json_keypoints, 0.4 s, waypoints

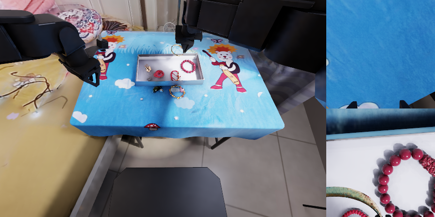R 732 -74 92, 14 3 -99, -5 -100 -4, 3. L 523 262 123, 1 0 -100, -57 -82 0, 29. Base. Camera 217 26 469, 50 -1 -87, -1 -100 0
{"right": {"points": [714.5, -77.3, 210.8, 732.4, -62.3, 92.6, 731.3, -85.0, 91.7]}, "left": {"points": [522.3, 262.3, 243.4, 509.1, 242.1, 123.4, 536.8, 282.1, 123.5]}, "base": [0.0, 0.0, 0.000]}

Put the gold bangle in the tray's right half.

{"right": {"points": [722.7, -77.3, 188.3, 741.7, -63.4, 70.2, 740.1, -83.4, 69.3]}, "left": {"points": [522.6, 262.3, 243.3, 508.8, 241.5, 123.3, 537.2, 282.9, 123.4]}}
